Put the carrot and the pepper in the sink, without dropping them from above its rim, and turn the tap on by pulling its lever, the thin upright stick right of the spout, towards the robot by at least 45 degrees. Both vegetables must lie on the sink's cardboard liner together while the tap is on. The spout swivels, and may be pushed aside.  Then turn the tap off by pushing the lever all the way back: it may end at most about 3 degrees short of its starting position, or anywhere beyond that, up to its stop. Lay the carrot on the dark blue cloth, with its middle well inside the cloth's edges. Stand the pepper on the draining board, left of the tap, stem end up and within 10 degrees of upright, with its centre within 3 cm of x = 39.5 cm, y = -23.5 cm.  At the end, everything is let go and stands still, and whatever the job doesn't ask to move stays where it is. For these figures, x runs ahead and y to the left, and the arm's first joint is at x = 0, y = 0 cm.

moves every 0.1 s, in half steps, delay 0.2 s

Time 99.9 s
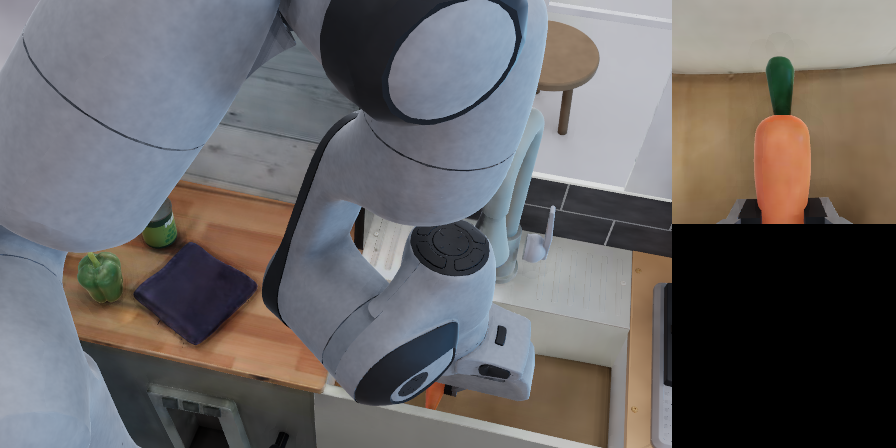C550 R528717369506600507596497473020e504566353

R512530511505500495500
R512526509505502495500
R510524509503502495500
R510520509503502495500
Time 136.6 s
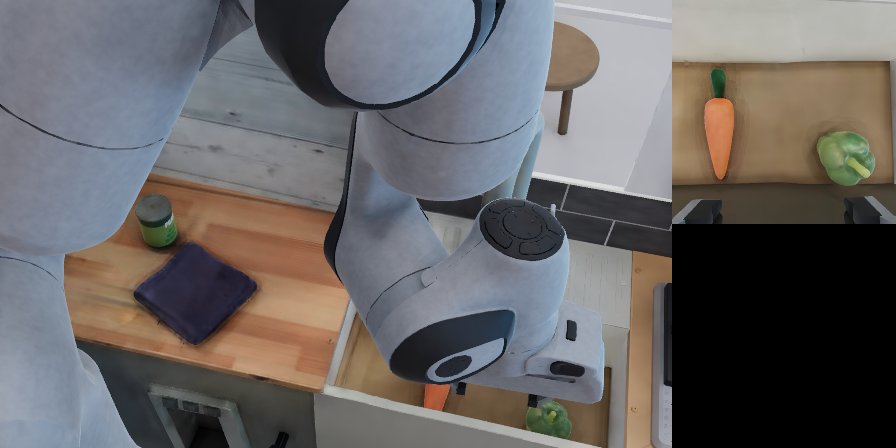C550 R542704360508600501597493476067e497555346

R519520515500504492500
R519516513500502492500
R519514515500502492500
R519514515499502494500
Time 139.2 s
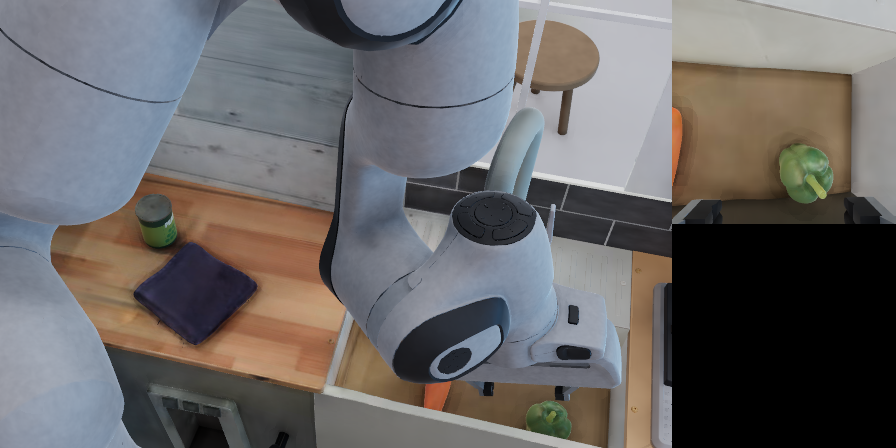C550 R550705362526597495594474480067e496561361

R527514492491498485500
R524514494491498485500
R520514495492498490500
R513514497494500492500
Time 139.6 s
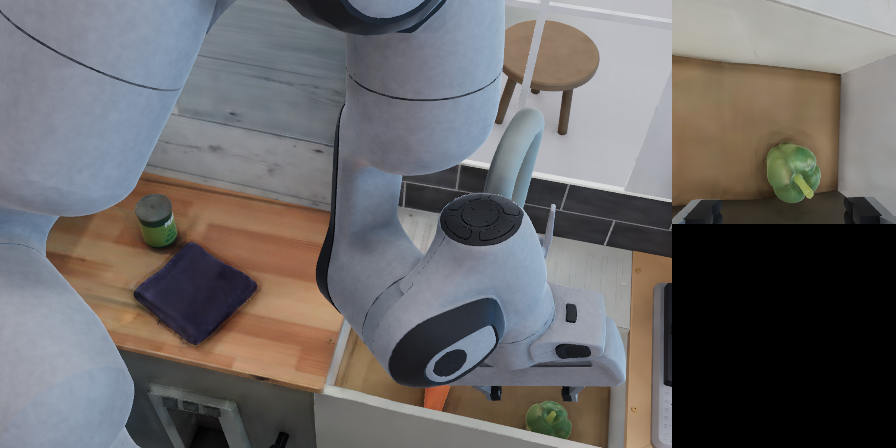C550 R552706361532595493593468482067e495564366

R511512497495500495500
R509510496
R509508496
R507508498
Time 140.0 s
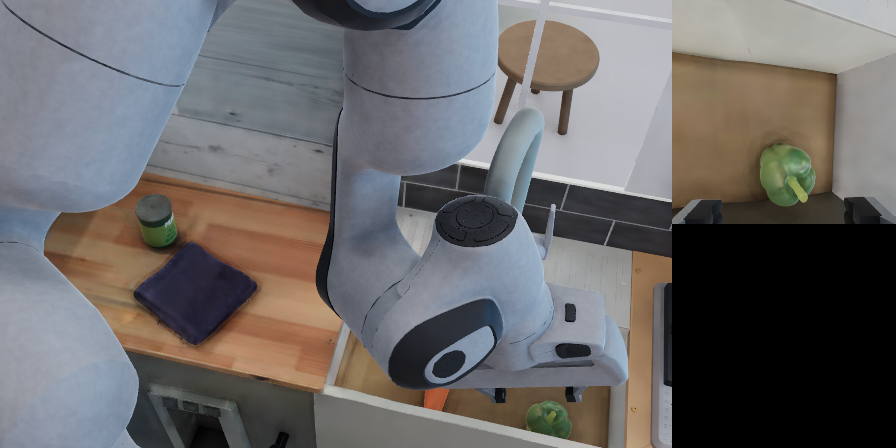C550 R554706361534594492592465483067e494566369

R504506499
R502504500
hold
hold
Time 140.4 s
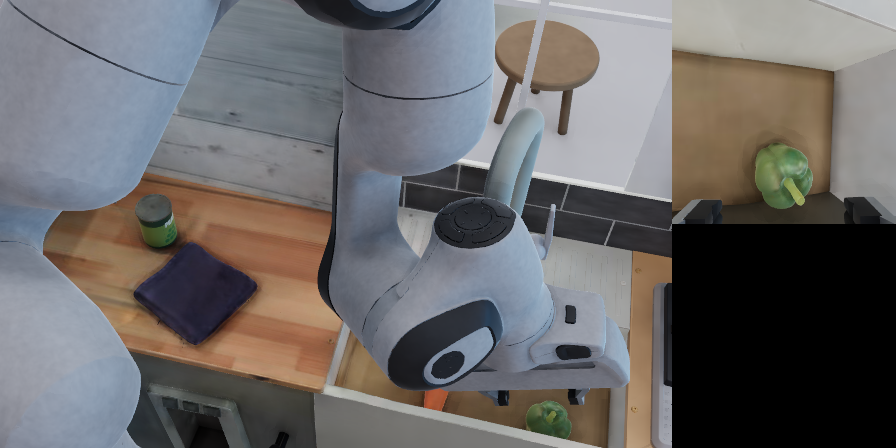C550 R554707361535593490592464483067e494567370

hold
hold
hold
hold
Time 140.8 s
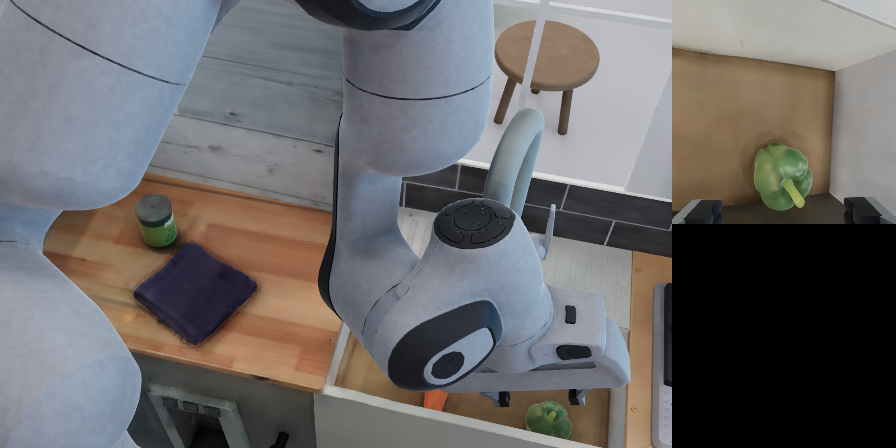C550 R555708361536593490592463484067e495569371

R507518498
R514538495502502500500
R520556493
R525568492
R524566494
R521560497
R516546502
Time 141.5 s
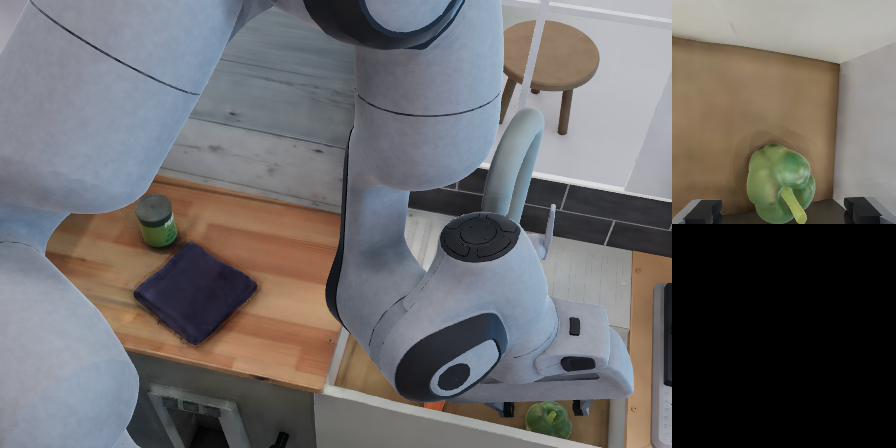C550 R557713359536593489592463484067e497573371

R511534505
R507522506
R504514507
R502510507504504501495
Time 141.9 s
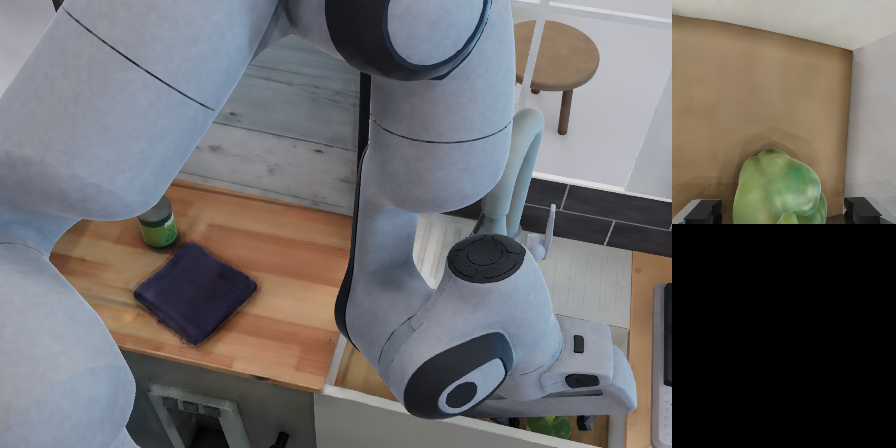C550 R559719358536593489592463485067e500579372

R501508506506504501495
R501506504504504501493
R500506502503502503493
R500502500501500502493
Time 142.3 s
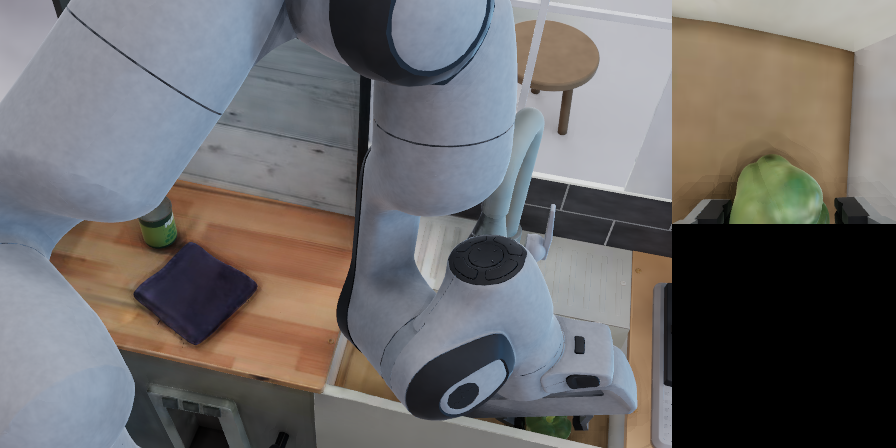C550 R559719359536593489591463484058e501580371

R500502500501500502493
R498502500500500502493
R498500500500500500495
R498500501500500500493
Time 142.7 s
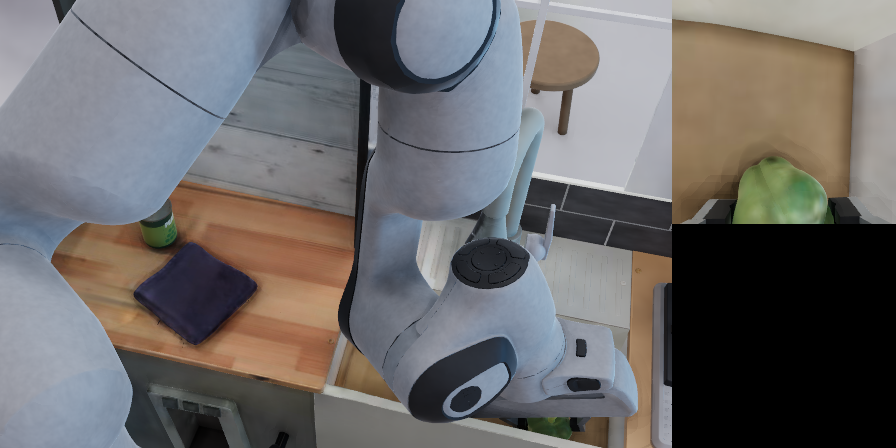C550 R560720359535593490591463483047e502580370

R498500501500500500495
R498500501500500500495
R487470503500500500506
R474438506
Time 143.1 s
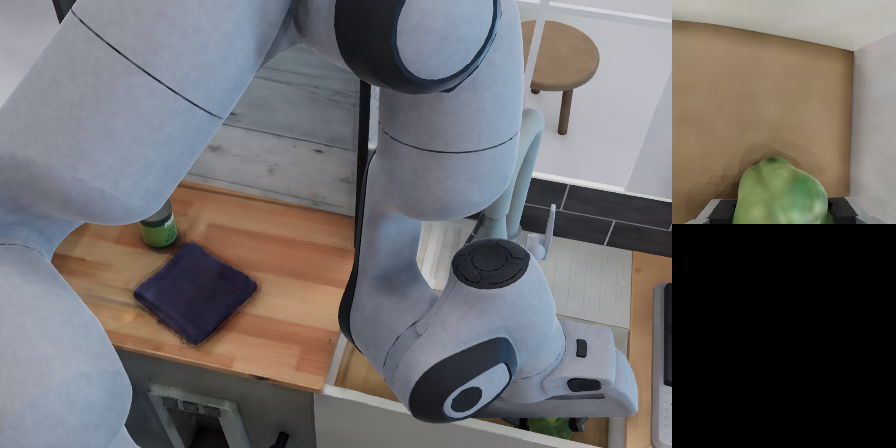C550 R560720359535593490591463482046e502579370

R471430507
R469428507
R475442502
R478458497
R483470494
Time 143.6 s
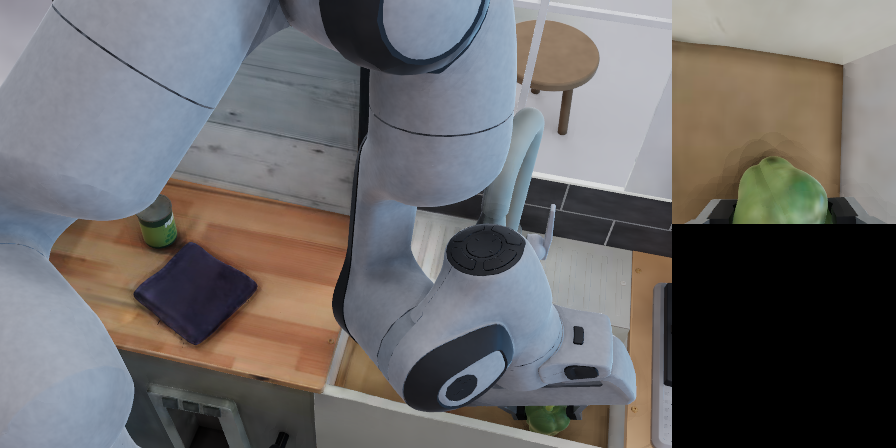C550 R558715361536593492591463482046e500575370

R485476492
R487478493
R489478493
R491480496
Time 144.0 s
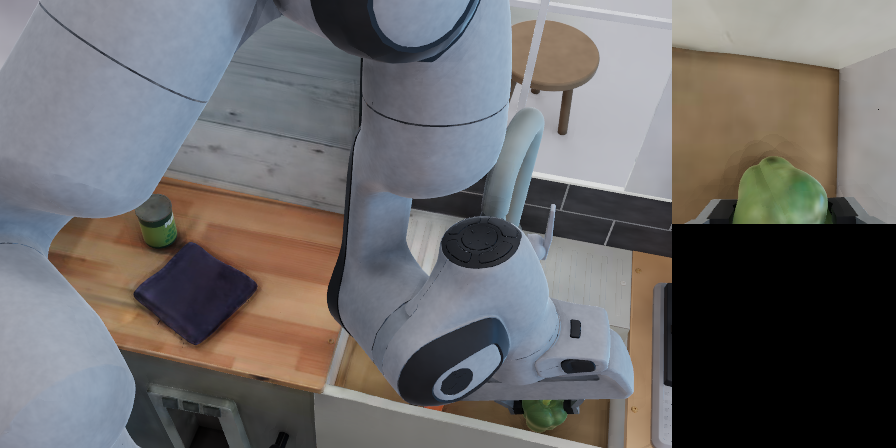C550 R557713361536593492591463482046e498573370

R492486498
R494492499
hold
hold
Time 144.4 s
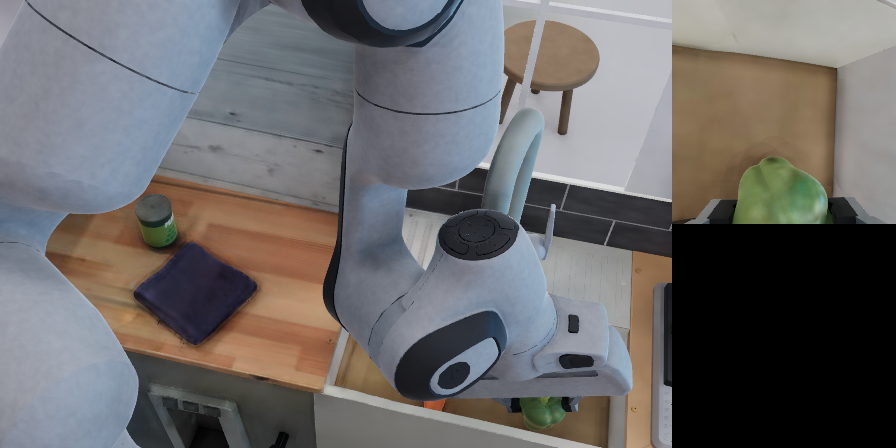C550 R556710360535593491591463483046e496571370

R502504499
R504504499
R504504499
R504504499
R504504499
R504504501
R504504501
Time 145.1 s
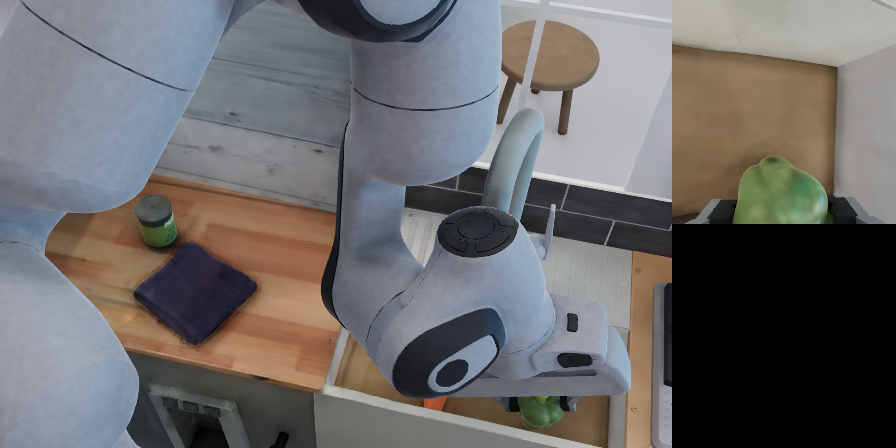C550 R555710360535593490591464482046e496570370

R504504501
R487468501500496500500
R471434501500492500500
R455412499500490500500
R440398500500488500500
R423404504501486502500
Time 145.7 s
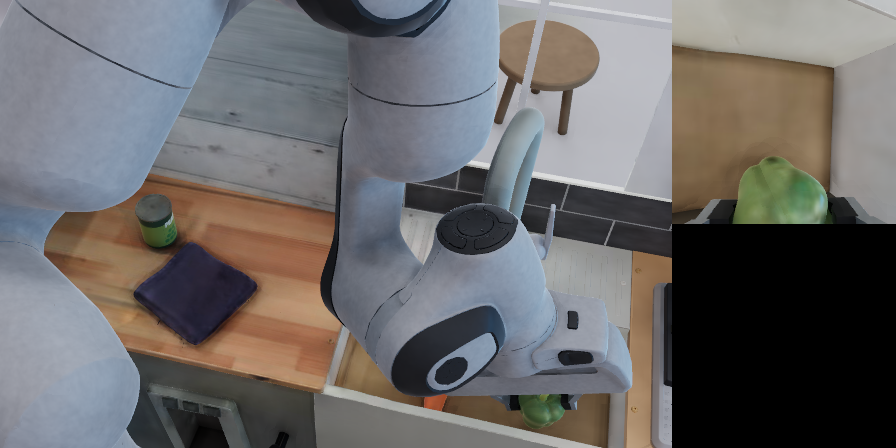C550 R555707360536593490591463483046e494567370

R410416505501486504500
R397436508501484506500
R388450510498482508500
R392460511499484506500
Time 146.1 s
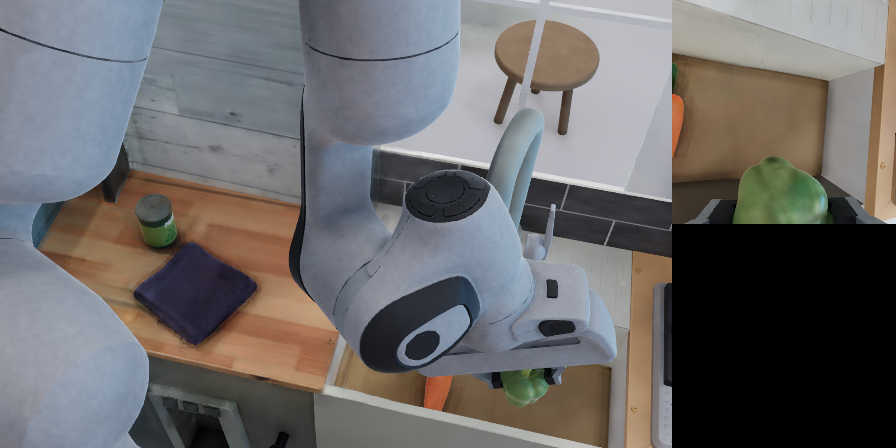C550 R547696361537593492592462488046e485557368

R392466511497484505500
R392466511497482503500
R399468510499482504500
R402468515500478502500
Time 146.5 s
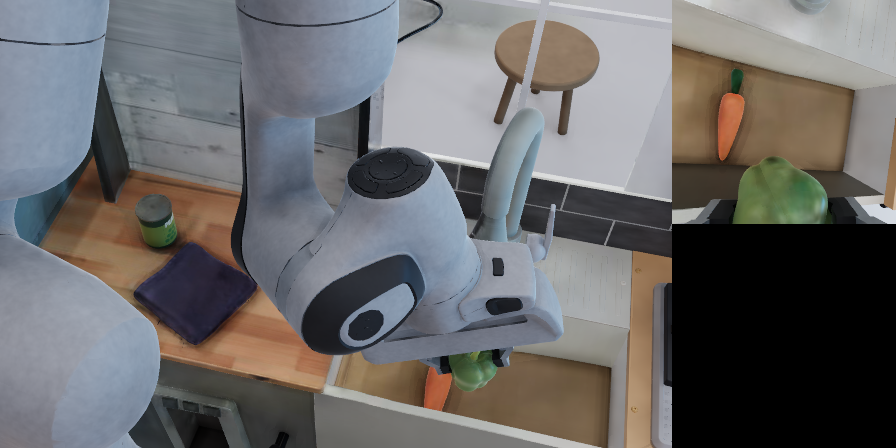C550 R531692363534594493594466496046e475550368

R405468518500476502500
R414470531500466500500
R420470542502456500500
R438474551502448500500
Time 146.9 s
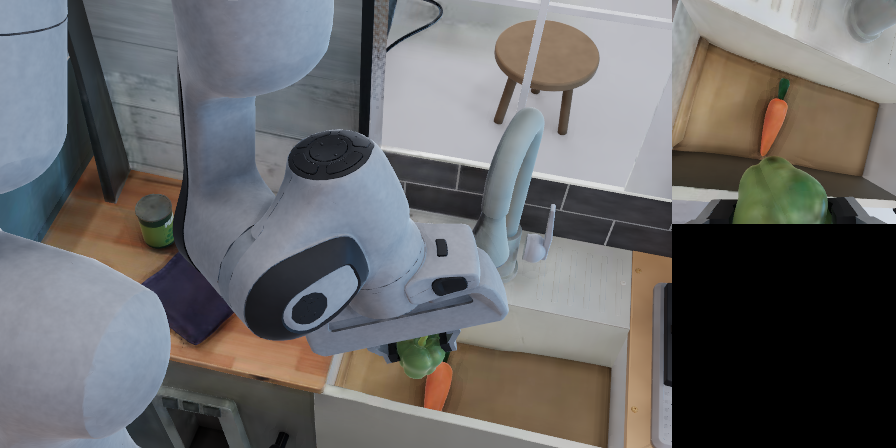C550 R518690367532595494595469507046e466547369

R454478555502444500500
R469482558502442500500
R477484560502440500500
R486488565504438501500
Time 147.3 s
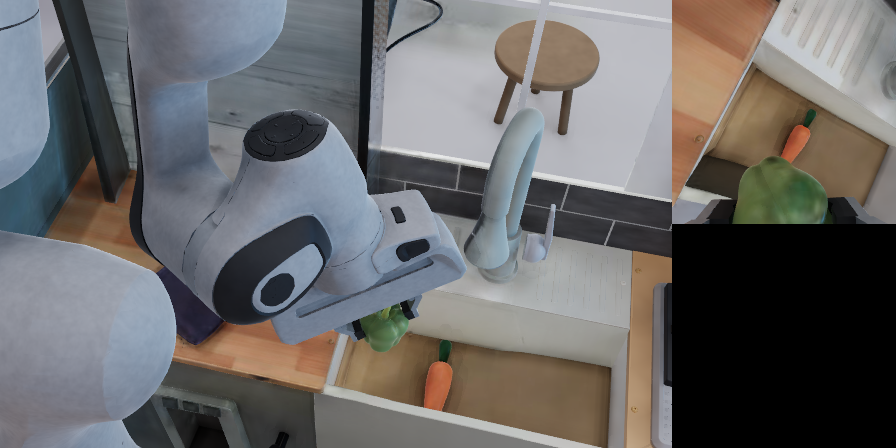C550 R511688375531595501590470530046e461544368

R493490570504438501500
R505494573504438501500
R514496571504440499500
R528502573506440499500
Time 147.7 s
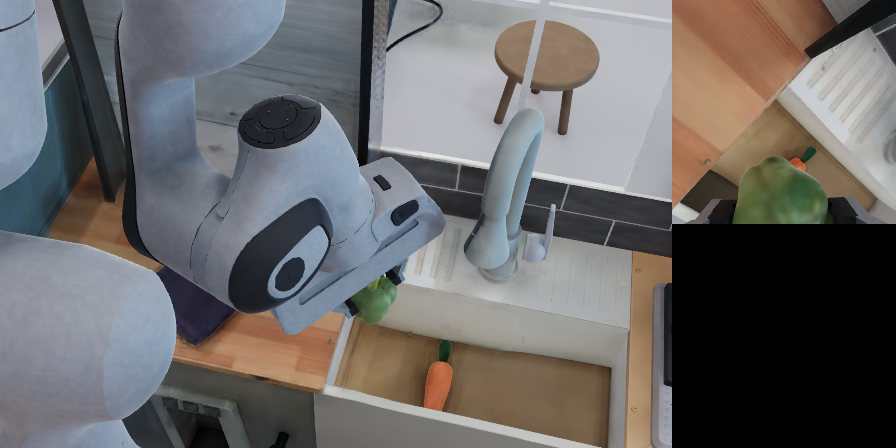C550 R509687383529595508580471552046e462544367

R538508573506440499500
R549516570507446498500
R553522560505454497500
R546524548504464499500
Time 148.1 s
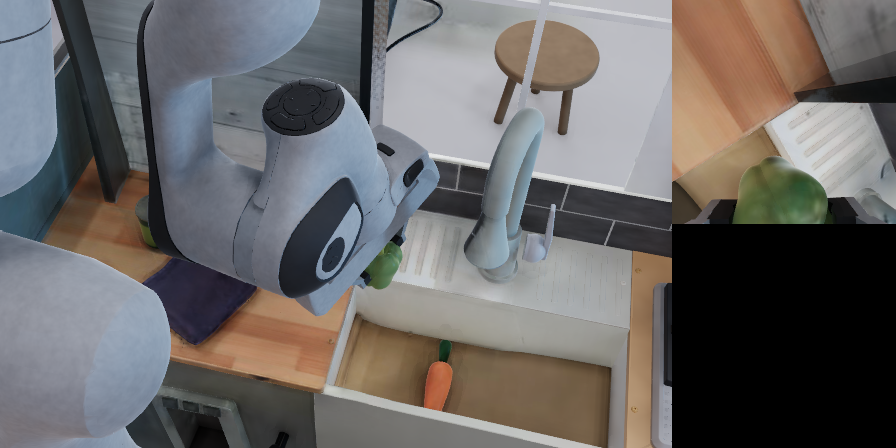C550 R512686394525595518563470572046e466545365

R537526542504470499500
R530526536504474499500
R525524531504476499500
R520522528504480501500
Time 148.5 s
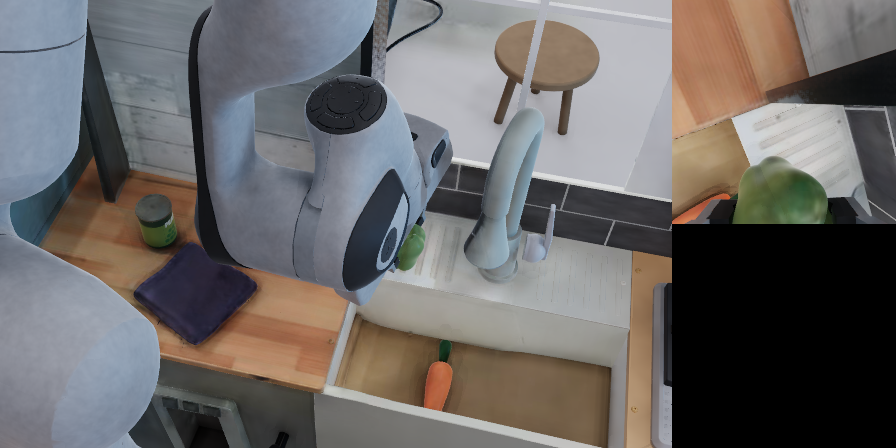C550 R519688401523594524549468581046e474548366

R514522520504484501500
R509524515504488501500
R506524510504490499500
R502524509504490499500
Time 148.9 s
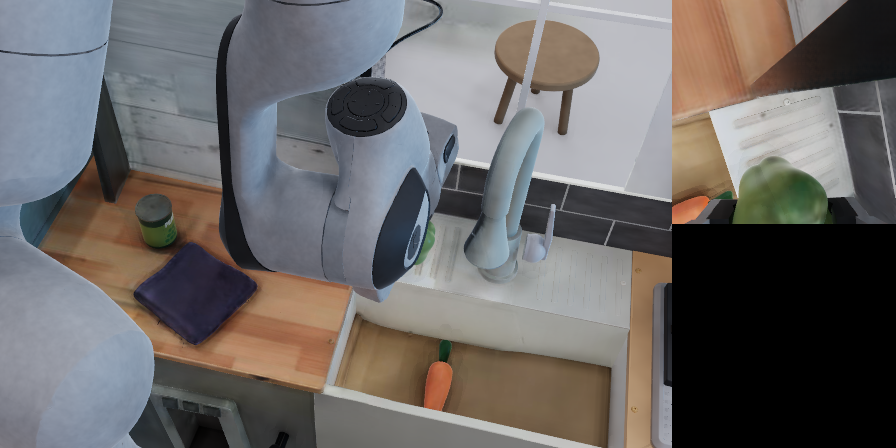C550 R522690404522594525545467583046e478551367

R500522508504490499500
R500520508506492499500
R500514508506492499500e520516503
R498510508506494499500
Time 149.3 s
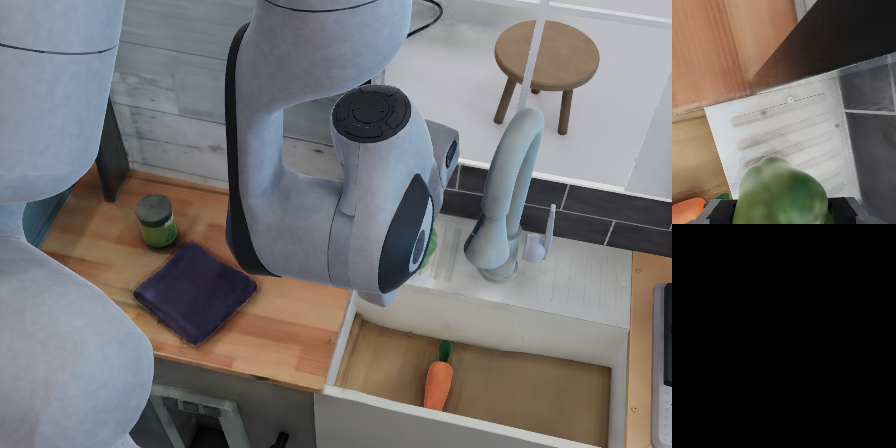C550 R522693404522594525543468584046e479553368

R498506508506494499500
R501502506506496499500
R501502504506496499530
R503502505506496499530
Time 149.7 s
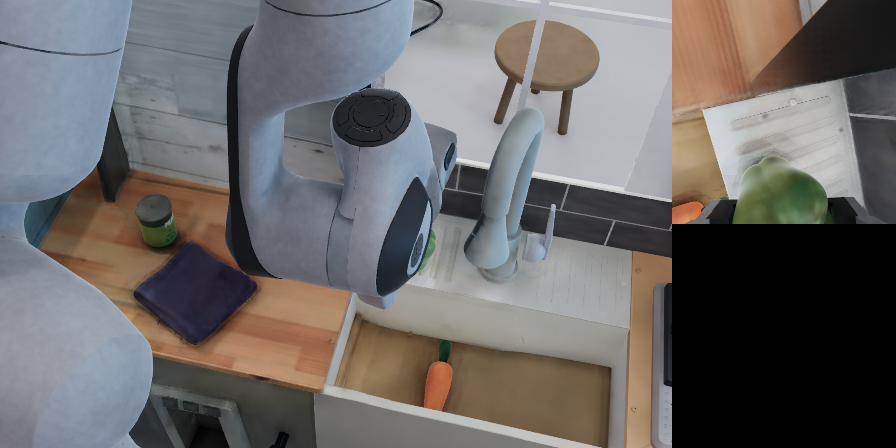C550 R522694404521594525542468585046e480554369

R503502503504498499520
R501504502
hold
hold
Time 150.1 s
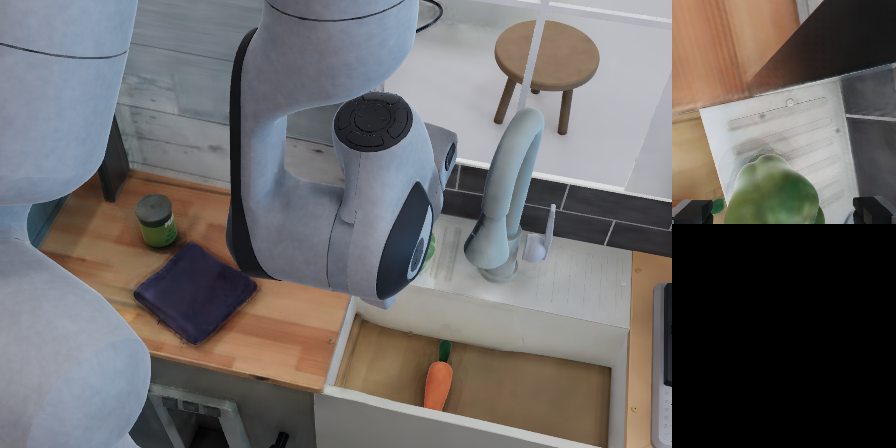C550 R522694405521594527541466585077e481554369

hold
hold
hold
hold
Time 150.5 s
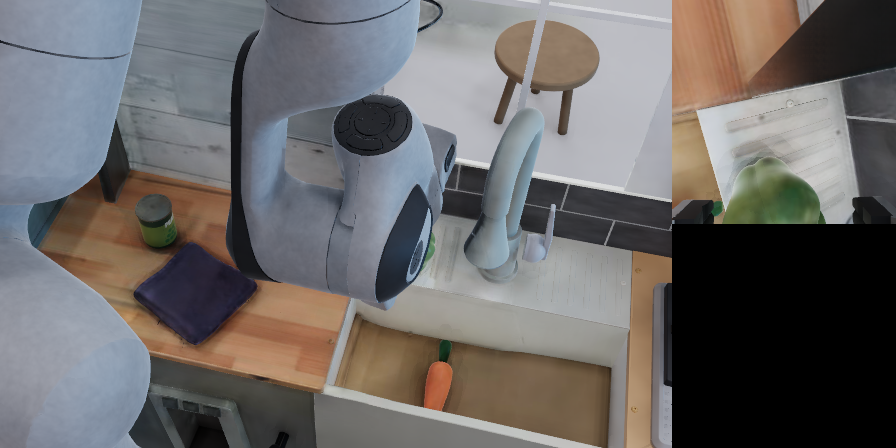C550 R522695405521594528541466585076e481554368

hold
R492460490
R486424480
R468414461500508500500
R451414439498514501500
R432434417495524505500
R419452408492532506500
R414466413492534506500
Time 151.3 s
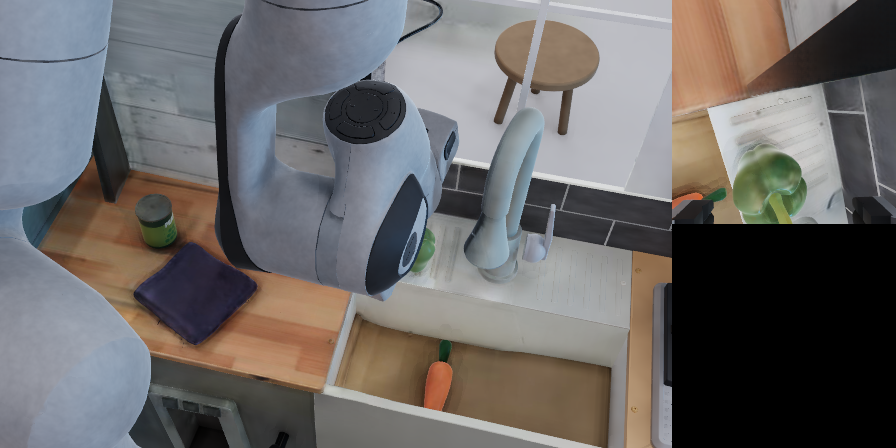C550 R521687402524593529544463582076e477549364

R421478417493540511500
R429486419497546514500
R445494423498552516500
R454502427498556516500
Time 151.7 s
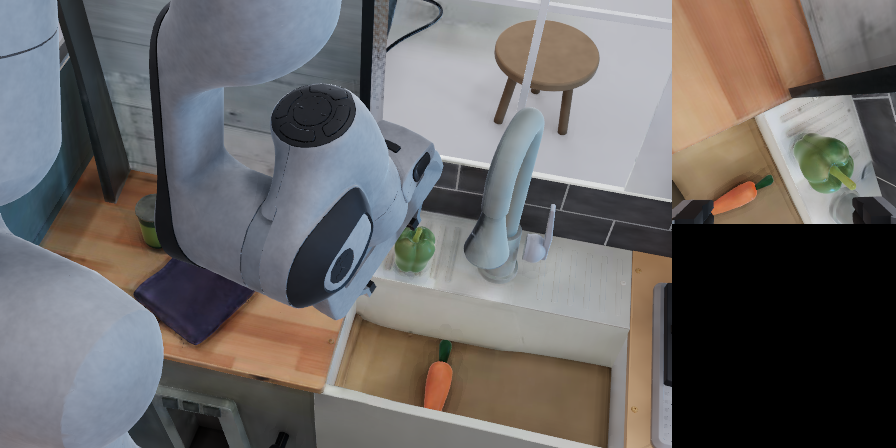C550 R513683391526594522558466574076e469543361

R462508437500558518500
R466514444499558520500
R474518448499560520500
R481520450499560520500
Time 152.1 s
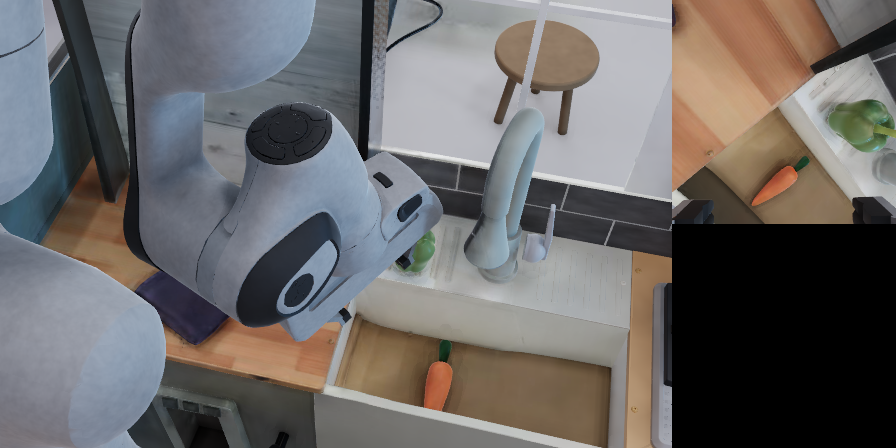C550 R508685381526595514577471557076e467541359

R491524453499560522500
R497530454499560522500
R514536458501560523495
R529540466501560521495
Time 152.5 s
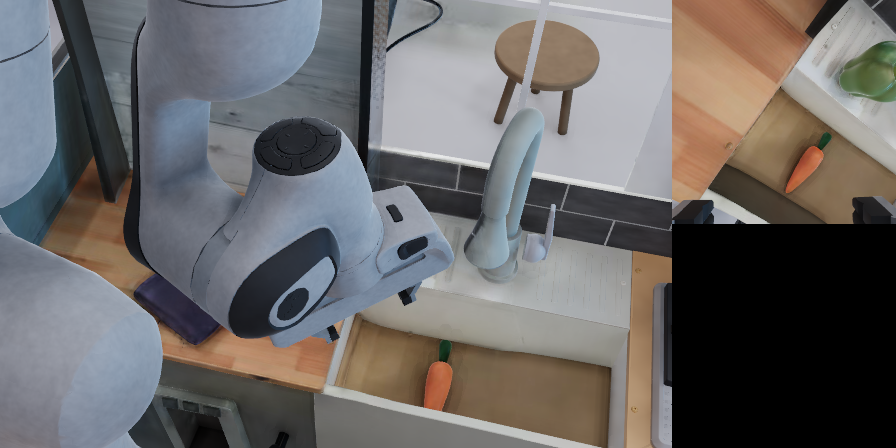C550 R508688374521597508591477534076e469541358

R549546477501556521493
R563552485499552520494
R570554492500546518495
R568552498500540516496
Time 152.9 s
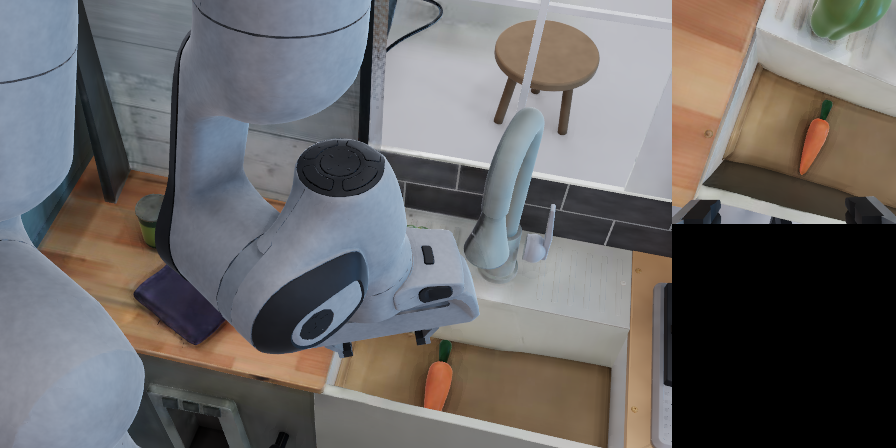C550 R513692368515599504599485506063e476543355

R551546502501530515495
R536544505499524512494
R526542504500518510500
R517540506500516508500
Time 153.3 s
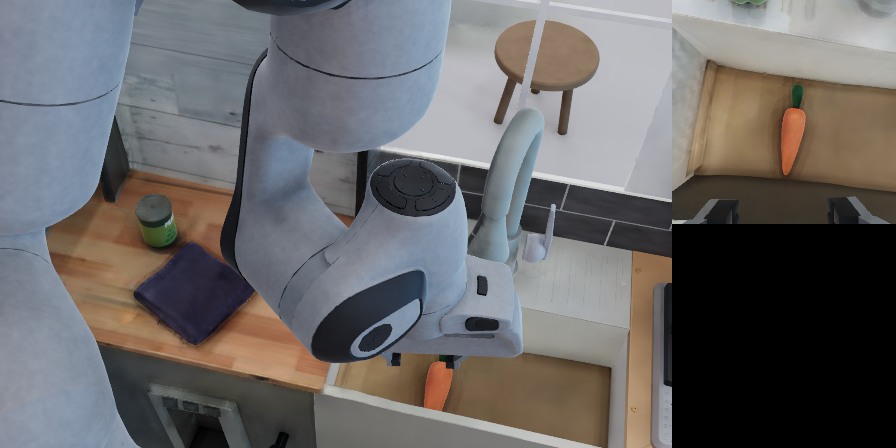C550 R524699367510599503599490486055e487549352

R513536505500514508500
R512530503500512508500
R512526503499510506500
R508522502499508506500
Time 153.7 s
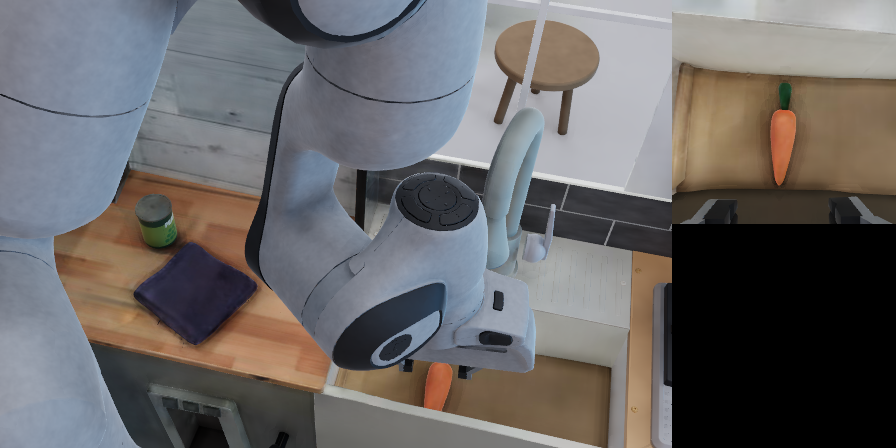C550 R526703367508600503598492481050e492552352

R505522503499508506500
R503522503499508504500
R501518502499508504500
R500514502499506504500
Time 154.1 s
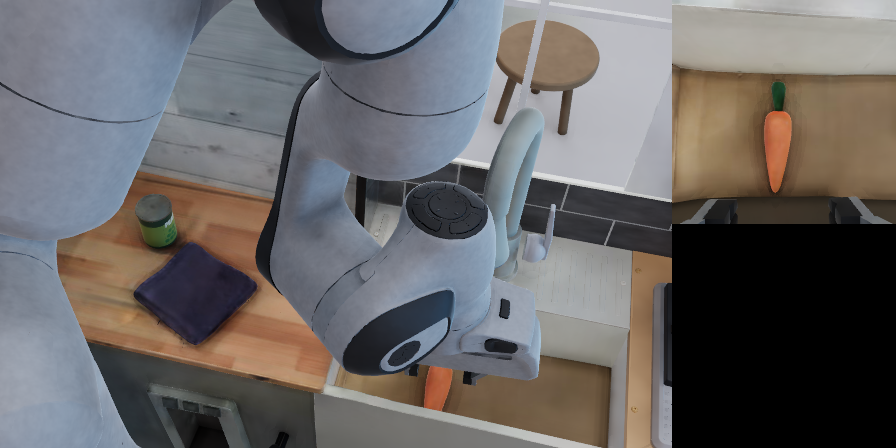C550 R528706367508600503597493479050e494555353

R500508502501506504500
R500504502
hold
hold
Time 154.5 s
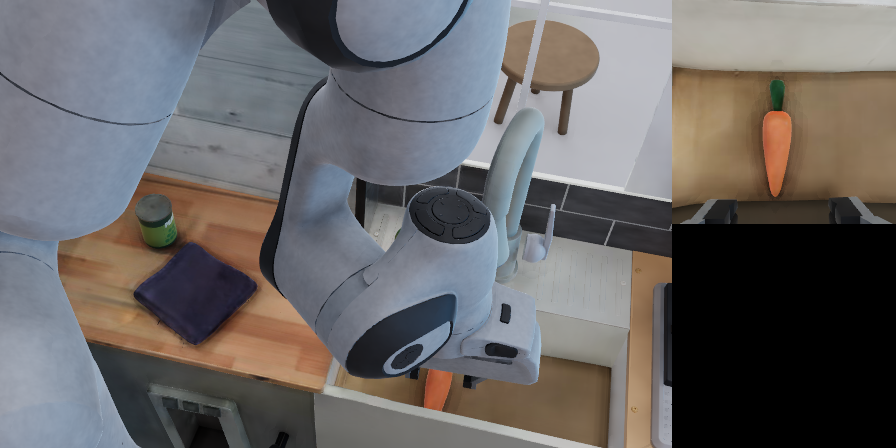C550 R528708368507600502597494477050e496557353

hold
hold
hold
hold
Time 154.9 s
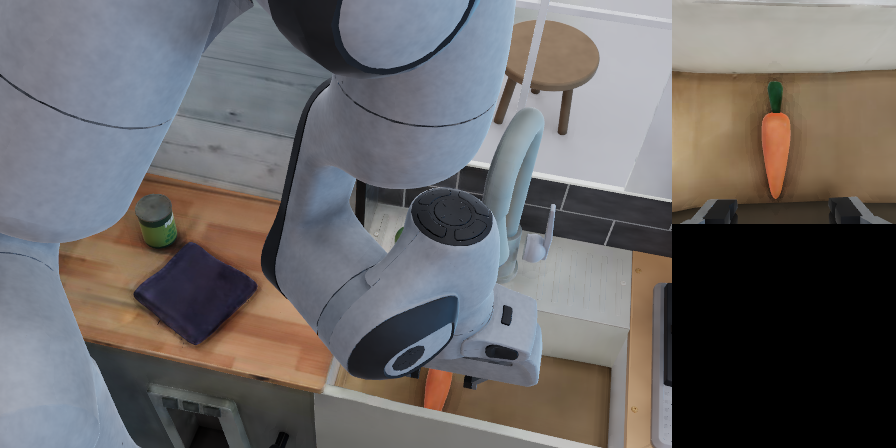C550 R528708368507600503597494475050e496557352

hold
hold
hold
hold
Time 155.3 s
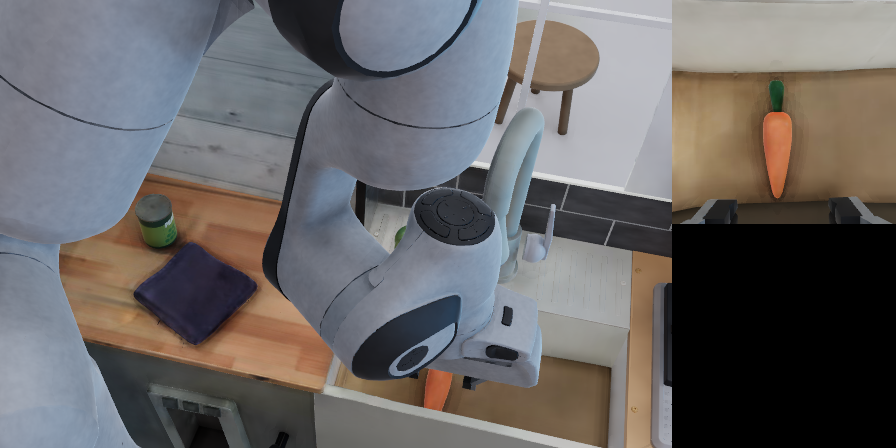C550 R528708368506600503597495475050e497557352

R499528504
R501558506
R500568508500502500500
R502580509
R504582509
R506574510501502494500
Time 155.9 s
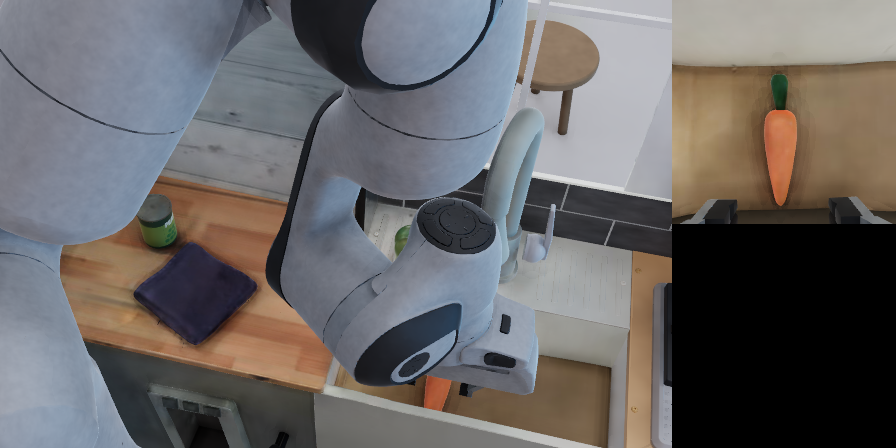C550 R527714368503600502597497475050e500562354

R506568508501502494500
R506554508501502494500
R508542508502502492500
R508526508502500492500
